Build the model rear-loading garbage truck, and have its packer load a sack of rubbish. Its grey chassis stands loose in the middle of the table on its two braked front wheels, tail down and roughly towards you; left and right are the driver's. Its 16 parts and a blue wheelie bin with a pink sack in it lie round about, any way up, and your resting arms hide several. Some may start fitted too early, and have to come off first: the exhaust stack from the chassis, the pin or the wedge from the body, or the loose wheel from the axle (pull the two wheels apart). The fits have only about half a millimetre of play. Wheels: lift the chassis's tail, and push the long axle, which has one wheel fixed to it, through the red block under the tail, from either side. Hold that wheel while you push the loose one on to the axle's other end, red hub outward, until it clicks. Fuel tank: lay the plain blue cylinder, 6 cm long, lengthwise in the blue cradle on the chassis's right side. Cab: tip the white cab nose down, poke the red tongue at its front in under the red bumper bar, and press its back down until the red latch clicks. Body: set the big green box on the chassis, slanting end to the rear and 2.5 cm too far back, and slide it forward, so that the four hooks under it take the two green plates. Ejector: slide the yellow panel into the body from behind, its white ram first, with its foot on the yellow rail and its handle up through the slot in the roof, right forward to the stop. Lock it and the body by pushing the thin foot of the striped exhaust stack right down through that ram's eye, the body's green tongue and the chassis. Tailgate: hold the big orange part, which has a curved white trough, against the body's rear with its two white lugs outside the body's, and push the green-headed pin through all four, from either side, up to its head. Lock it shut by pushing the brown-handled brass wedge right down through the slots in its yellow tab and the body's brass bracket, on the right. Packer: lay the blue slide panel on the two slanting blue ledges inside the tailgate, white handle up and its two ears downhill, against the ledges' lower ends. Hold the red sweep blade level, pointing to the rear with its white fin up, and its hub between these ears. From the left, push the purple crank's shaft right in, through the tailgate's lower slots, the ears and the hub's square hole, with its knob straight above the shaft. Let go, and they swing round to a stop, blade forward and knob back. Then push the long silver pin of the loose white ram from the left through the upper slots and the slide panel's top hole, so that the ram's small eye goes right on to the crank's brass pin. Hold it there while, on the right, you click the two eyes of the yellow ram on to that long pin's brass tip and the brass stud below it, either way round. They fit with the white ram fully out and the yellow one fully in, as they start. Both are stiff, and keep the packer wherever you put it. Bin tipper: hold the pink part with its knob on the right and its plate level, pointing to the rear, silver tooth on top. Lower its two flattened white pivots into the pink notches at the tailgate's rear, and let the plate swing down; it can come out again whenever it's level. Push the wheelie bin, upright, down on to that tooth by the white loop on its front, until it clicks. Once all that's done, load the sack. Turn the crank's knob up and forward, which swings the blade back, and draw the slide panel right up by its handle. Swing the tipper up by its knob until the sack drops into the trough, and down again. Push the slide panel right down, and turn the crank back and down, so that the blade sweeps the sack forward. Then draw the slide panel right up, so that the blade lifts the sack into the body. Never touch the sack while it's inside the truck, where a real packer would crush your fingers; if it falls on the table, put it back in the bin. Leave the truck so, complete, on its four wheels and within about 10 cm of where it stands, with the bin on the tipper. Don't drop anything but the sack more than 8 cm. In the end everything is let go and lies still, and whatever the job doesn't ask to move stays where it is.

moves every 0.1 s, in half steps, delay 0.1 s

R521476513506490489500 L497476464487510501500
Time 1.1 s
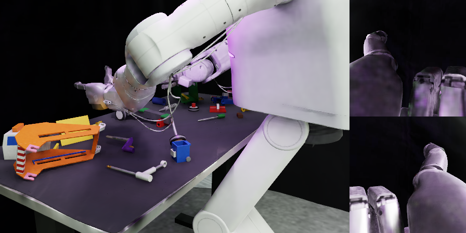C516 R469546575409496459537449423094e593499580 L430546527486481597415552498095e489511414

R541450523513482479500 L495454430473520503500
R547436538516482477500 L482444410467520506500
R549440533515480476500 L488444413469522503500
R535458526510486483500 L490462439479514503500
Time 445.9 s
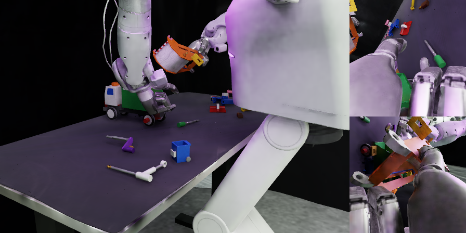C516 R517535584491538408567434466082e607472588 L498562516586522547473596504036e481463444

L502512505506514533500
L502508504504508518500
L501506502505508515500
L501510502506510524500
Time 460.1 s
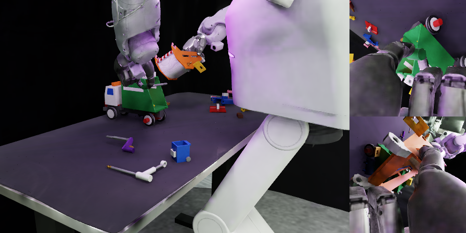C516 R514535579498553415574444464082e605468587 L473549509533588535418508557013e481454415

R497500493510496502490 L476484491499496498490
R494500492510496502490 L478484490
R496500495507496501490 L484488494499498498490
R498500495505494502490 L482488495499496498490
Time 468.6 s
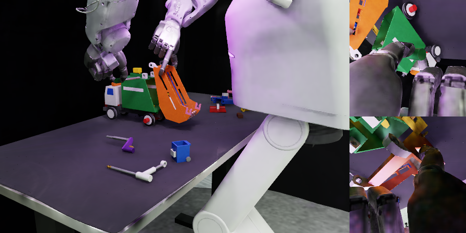C516 R488538532480597512547499588082e565444564 L453544504535586536413516546013e482454412

R500508500
R500508500498500496490
R498506501498500496490e488494483
R498506501498500496490e487492480
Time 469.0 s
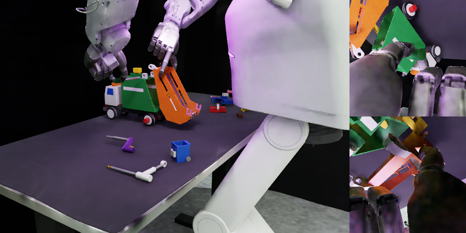C516 R488540532483598511547499588082e563445563 L453544504535586536413516546013e482454412

R498506501498500496490
R500508500498502495490
R500508500
R499506503498500496490
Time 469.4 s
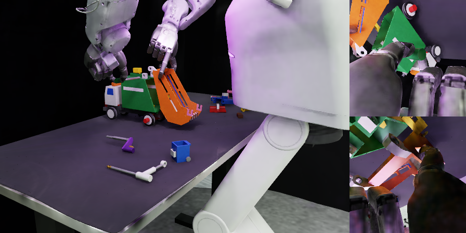C516 R487541532486598510548498588082e561445561 L453544504535586536413516546013e482454412

R499506503e491500489
R500506500497500497490e490498487
R498506501498500496490
R498506501498500495490
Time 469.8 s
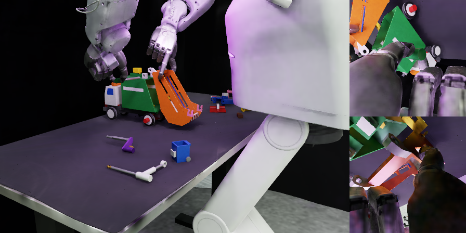C516 R487542533488599508547499588082e560445559 L453544504535586536413516546013e482454412

R500506500
R500506500498500496490
R498506501
R498508501498502496490
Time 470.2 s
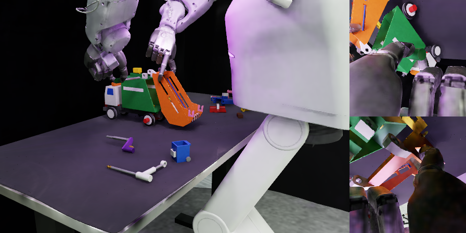C516 R487543533491599507547499588082e558447558 L453544504535586536413516546013e482454412

R498508501498502495490
R500506500
R498504501498498496490
R499506503
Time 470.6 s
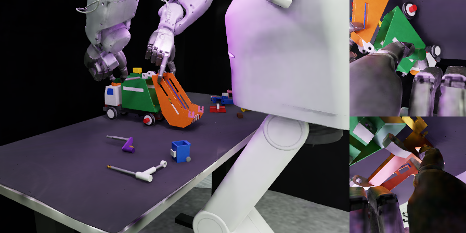C516 R487545533493600505549499587082e556446555 L453544504535586536413516546013e482454412

R500506500502500499490
R500504500
hold
hold
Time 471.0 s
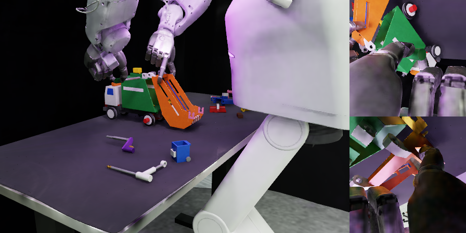C516 R487546533493600506548498587082e554445552 L453544504535586536413516546013e482454412

hold
hold
R498502501496500495490
R499506498497502499490
R500504500
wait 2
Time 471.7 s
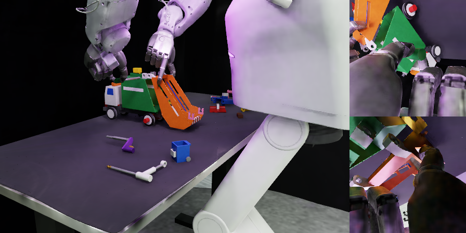C516 R486546533494600505549499587082e554446552 L453544504535586536413516546013e482454412

hold
hold
R498500501
R495500502498500496490
R496502502500502500490
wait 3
